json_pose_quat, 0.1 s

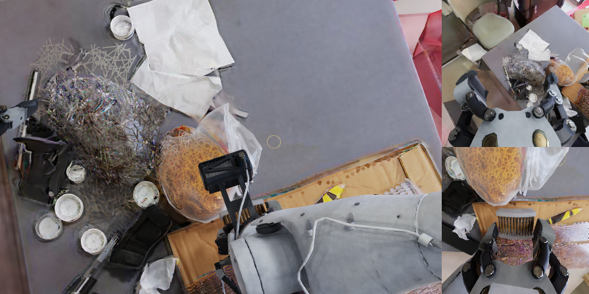R 339 -12 66, 31 15 -94, 43 -90 0, 74. L 461 339 247, 80 -23 -56, -28 -96 -1, 120. Camera 186 12 1052, 26 3 -96, 11 -99 0
{"right": {"position": [0.339, -0.012, 0.066], "rotation": [0.039, -0.961, -0.215, -0.168], "gripper": 0.074}, "left": {"position": [0.461, 0.339, 0.247], "rotation": [0.064, 0.873, -0.128, 0.467], "gripper": 0.120}}

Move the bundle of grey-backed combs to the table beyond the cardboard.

{"right": {"position": [0.340, -0.013, 0.073], "rotation": [0.039, -0.961, -0.215, -0.169], "gripper": 0.050}}
